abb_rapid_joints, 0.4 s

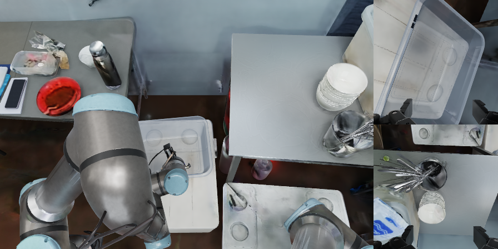R joints 44 -127 111 -95 -71 -41, 371 -463 1218, 48 -2 -87, 2 100 -1, 88. L joints 18 -48 138 -184 -55 -7, 396 114 677, 57 13 -81, 72 41 56, 87. Camera 6 -1 1728, 46 6 -89, 3 -100 -5
T_ROB_R: MoveAbsJ [44.3,-127.3,110.7,-95.3,-70.6,-40.7], vmax, fine, tool0;
T_ROB_R: g_MoveTo 87.6;
T_ROB_L: MoveAbsJ [18.3,-48.0,138.4,-184.3,-54.7,-6.8], vmax, fine, tool0;
T_ROB_L: g_MoveTo 87.5;

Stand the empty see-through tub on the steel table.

T_ROB_L: MoveAbsJ [4.0,-27.6,145.2,-204.7,-47.8,-4.9], vmax, fine, tool0;
